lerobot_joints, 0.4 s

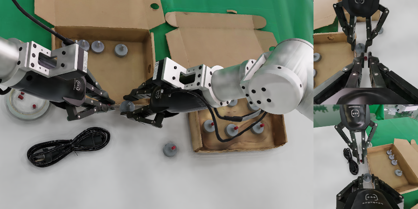R joints 54 22 -153 77 60 -55 54, 379 36 81, 13 48 -87, 96 -26 0, 31. L joints -58 -32 131 -44 -96 81 18, 369 94 133, -8 -70 -71, -99 11 0, 8. Camera 141 210 865, 28 -28 -92, -11 -96 26
{"right_j1.pos": 53.8, "right_j2.pos": 22.2, "right_j3.pos": -152.9, "right_j4.pos": 76.8, "right_j5.pos": 59.6, "right_j6.pos": -54.9, "right_j7.pos": 53.9, "right_grip.pos": 26, "left_j1.pos": -57.6, "left_j2.pos": -32.3, "left_j3.pos": 131.0, "left_j4.pos": -43.6, "left_j5.pos": -95.6, "left_j6.pos": 81.1, "left_j7.pos": 17.6, "left_grip.pos": 7}

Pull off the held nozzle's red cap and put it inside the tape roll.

{"right_j1.pos": 56.9, "right_j2.pos": 10.2, "right_j3.pos": -149.8, "right_j4.pos": 63.8, "right_j5.pos": 44.7, "right_j6.pos": -51.5, "right_j7.pos": 77.4, "right_grip.pos": 0, "left_j1.pos": -43.1, "left_j2.pos": -44.9, "left_j3.pos": 123.8, "left_j4.pos": -48.9, "left_j5.pos": -106.4, "left_j6.pos": 68.4, "left_j7.pos": 13.7, "left_grip.pos": 0}
